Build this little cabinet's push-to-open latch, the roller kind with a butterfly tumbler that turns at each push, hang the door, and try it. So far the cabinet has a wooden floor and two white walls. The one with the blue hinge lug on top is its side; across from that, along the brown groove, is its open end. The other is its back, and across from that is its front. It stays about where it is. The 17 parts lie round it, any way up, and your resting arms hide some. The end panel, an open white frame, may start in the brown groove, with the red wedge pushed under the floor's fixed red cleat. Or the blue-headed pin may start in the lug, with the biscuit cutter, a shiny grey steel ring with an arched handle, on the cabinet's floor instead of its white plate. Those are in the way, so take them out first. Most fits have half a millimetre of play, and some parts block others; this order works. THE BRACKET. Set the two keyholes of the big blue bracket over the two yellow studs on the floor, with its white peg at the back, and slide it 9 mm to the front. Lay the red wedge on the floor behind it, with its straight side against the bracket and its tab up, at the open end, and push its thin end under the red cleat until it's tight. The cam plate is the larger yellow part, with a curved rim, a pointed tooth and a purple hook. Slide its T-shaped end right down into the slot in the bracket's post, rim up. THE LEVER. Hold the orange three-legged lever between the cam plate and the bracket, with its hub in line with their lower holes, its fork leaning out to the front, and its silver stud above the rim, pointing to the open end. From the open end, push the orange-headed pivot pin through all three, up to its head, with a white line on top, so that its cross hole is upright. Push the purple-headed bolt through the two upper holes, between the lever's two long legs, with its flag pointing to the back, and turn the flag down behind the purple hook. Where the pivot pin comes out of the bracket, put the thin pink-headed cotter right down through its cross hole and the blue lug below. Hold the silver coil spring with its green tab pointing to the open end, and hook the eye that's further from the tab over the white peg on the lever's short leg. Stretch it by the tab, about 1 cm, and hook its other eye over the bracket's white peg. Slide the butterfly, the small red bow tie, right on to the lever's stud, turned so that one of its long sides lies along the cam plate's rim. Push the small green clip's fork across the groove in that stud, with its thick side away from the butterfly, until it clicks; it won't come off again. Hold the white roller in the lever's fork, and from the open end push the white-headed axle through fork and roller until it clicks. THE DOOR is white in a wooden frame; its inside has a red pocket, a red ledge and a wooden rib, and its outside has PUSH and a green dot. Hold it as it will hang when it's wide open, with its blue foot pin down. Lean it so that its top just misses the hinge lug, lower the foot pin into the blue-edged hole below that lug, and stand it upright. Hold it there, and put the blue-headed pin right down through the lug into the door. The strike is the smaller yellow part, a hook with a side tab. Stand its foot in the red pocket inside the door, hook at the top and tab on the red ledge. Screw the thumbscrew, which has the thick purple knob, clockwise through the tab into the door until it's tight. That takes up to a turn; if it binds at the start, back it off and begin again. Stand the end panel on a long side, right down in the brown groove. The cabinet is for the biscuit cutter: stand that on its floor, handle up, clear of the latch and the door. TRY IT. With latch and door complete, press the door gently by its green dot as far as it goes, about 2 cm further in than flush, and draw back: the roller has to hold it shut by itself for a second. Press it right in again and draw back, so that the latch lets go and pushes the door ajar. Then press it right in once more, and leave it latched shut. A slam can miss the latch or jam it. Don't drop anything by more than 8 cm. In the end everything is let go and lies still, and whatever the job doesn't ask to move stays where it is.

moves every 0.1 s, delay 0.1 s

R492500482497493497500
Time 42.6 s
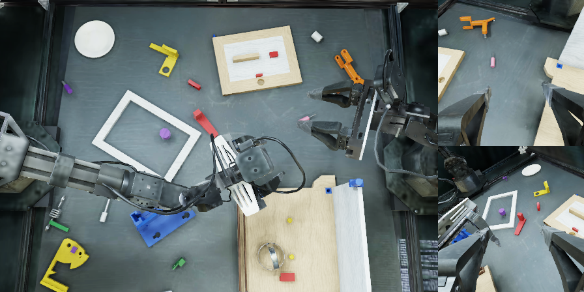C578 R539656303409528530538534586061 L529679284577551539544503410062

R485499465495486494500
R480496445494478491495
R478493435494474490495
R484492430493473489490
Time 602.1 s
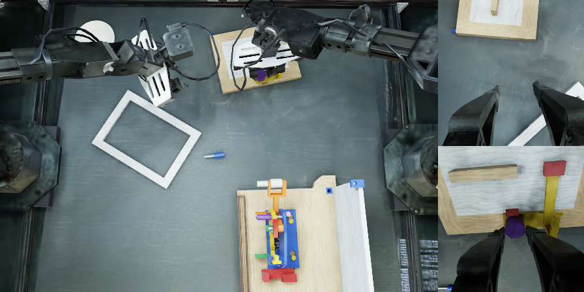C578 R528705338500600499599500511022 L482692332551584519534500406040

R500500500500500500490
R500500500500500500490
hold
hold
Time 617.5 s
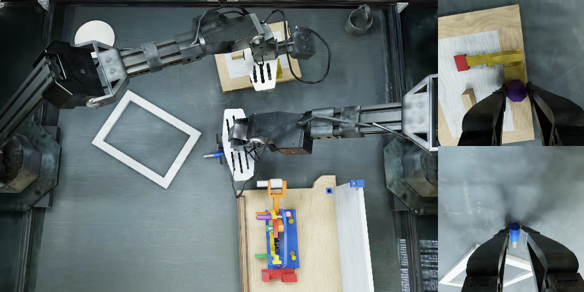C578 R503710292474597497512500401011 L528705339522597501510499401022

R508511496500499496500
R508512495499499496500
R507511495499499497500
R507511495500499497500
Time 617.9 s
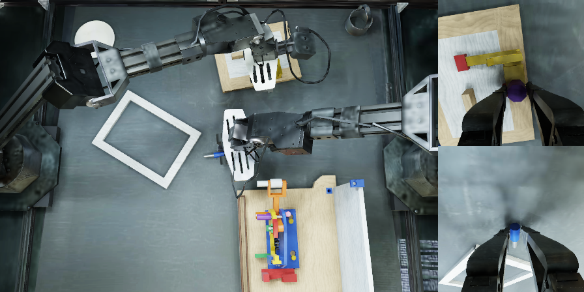C578 R503710292474597497512500401011 L528705339522597501510499401022

R507511496500499497500
R508511496500498497500
R507511495499498497500
R508511495499499497500
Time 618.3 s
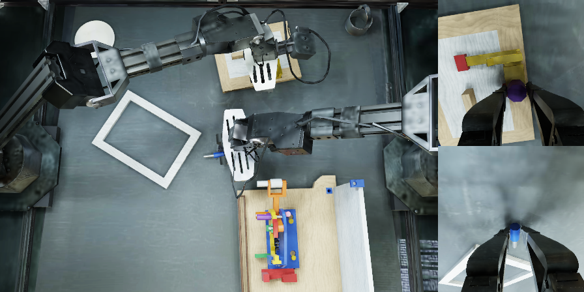C578 R503710292474597497512500401011 L528705339522597501510499401022

R508511496500499496500
R508511496500499496500
R508512496500499496500
R507511496500499497500
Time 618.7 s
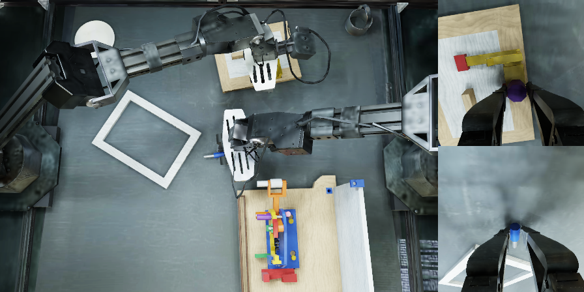C578 R503710292474597497512500401011 L528705339522597501510499401022

R507511496500498497500
R507511496500499497500
R506494499500499497490 L500500500500500500490
R504478501499499497490
R503457502501497497490
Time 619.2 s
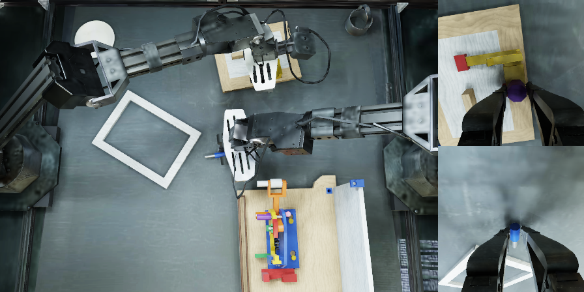C578 R504709292476597497513500401011 L528705339522597501510499401022

R503445504503495497490
R518448498513486491490 L500497500
R534455490522478486490 L500494500
R542462482528472483490 L500488500
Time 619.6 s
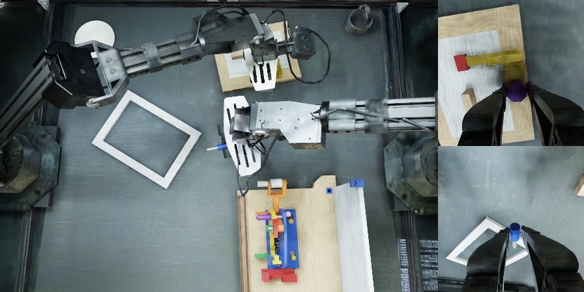C578 R507691293482598503522507403011 L528705339522598501510499400022

R544464480530470483490 L501485500
R545466484531471482490 L503479501
R548468487532471481490 L505473502
R547470487532471480490 L507470501501500496490
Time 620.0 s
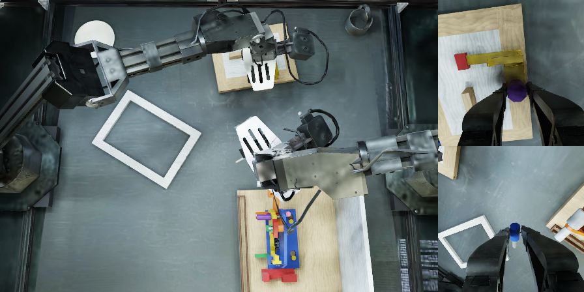C578 R523674286494592538560534427011 L526704338518598500510498400022

R547470488533471480490 L508466503501500495490
R547469488533471481490 L509469503502500495490
R546468487533472481490 L509472504502500494490
R545468487533472481490 L508477504502500495490
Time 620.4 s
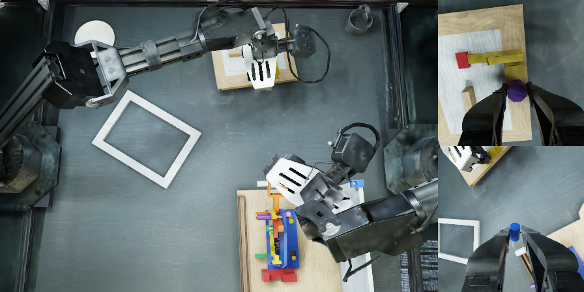C578 R537663281493577564584539462011 L526701338517599499509497400022

R544467487533472481490 L509477504502500495490
R543467487534472481490 L509478503502500495490
R542466486534472482490 L509480503502500495490
R542467486535472482490 L508482502502500495490
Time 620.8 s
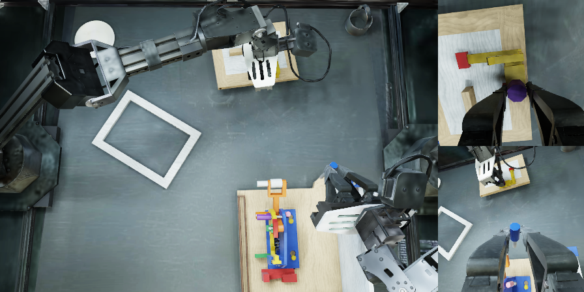C578 R553648275477549584596523513011 L526700338517598499509498400022

R541467485535472483490 L508483503502500495490
R528493491525482489490 L507483503502500495490
R513519495515491495490 L507482503502500495490
R504522500509497497490 L506482503502499496490
